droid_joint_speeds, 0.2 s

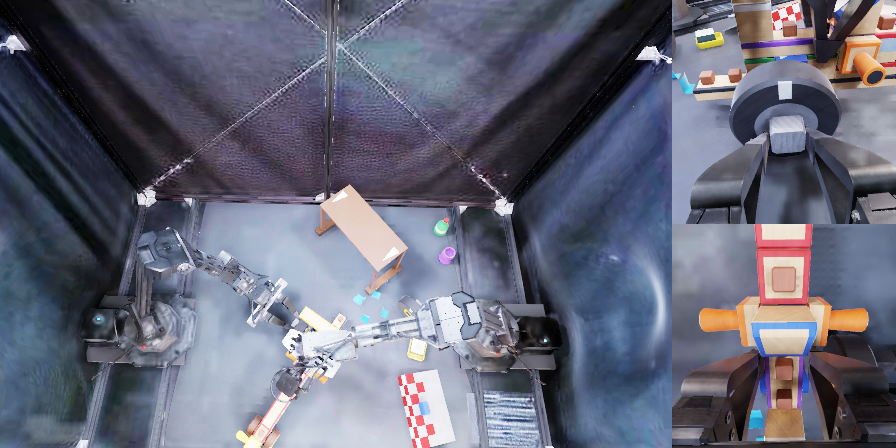R joints 8 33 -21 -1 78 -46, -74 28 80, 2 -1 -100, 56 83 0, 31. L joints 34 23 52 72 -70 -13, 19 87 51, -54 -80 -26, -83 56 -2, 26. Camera -228 6 1245, 42 -3 -91, 1 -100 3

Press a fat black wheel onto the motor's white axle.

[0.00, 0.00, 0.00, 0.00, 0.00, 0.00, 0.72, -0.04, 0.01, -0.01, -0.04, 0.01, 0.00, 0.80]
